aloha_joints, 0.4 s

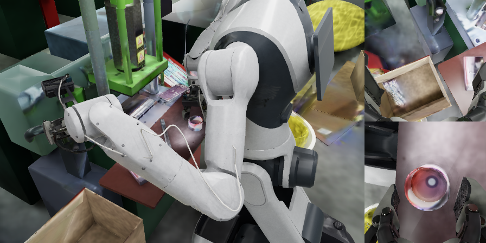R joints 2 -49 -32 -116 -23 -18 36, 219 -44 152, -22 44 -87, 97 17 -16, 79. L joints 101 -53 -144 -121 12 -33 -80, 357 445 419, 76 -30 -58, -40 -92 -4, 121. Camera -201 840 922, 38 -69 -62, -87 -48 1
[1.762, -0.919, -2.521, -2.112, 0.205, -0.575, -1.398, 1.00, 0.043, -0.851, -0.565, -2.033, -0.393, -0.318, 0.635, 0.65]

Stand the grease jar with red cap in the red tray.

[1.762, -0.919, -2.521, -2.112, 0.205, -0.575, -1.398, 1.00, 0.014, -0.846, -0.543, -2.029, -0.409, -0.322, 0.648, 0.17]
